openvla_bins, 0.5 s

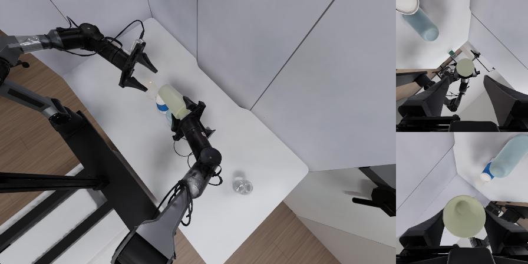R -59 -83 611, -40 -74 55, -57 67 48, 70. L -171 -182 614, 81 56 18, 57 -66 -49, 73. Camera 832, 0 -27 -96

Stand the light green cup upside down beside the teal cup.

128 128 128 128 128 128 153 139 136 131 128 128 128 190
